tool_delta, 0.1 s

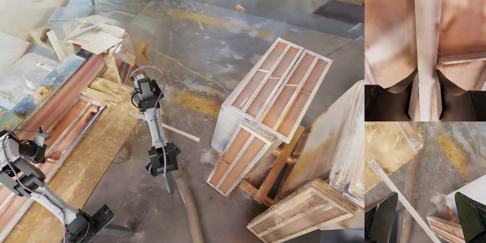R -173 856 651, -22 59 78, 86 -25 44, 87. L -758 1032 365, 11 97 23, 92 -1 -40, 24. Camera 1060, 0 86 50, 100 0 0

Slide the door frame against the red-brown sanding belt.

R500500500500500500500 L489490517501497499476
